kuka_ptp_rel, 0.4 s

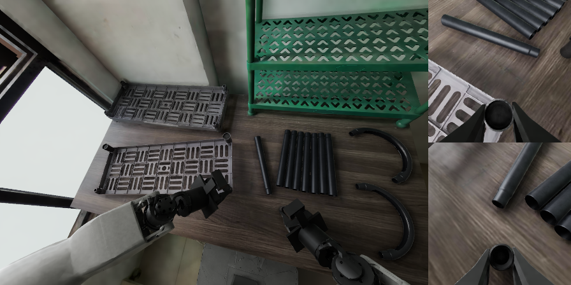R joints -4 -51 58 107 -38 -21 -10, 379 -94 33, 50 49 -71, 71 -71 0, 22. L joints -1 47 -44 -111 30 30 3, 407 88 88, 47 -55 -69, -76 -65 0, 27. Camera 333 -2 623, 37 27 -89, 21 -96 -20

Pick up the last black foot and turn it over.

R: GRIP(0.0)
L: PTP_REL {A1 0.30, A2 -0.55, A3 -0.40, A4 1.18, A5 -0.51, A6 -0.67, A7 0.32}
L: GRIP(0.1)
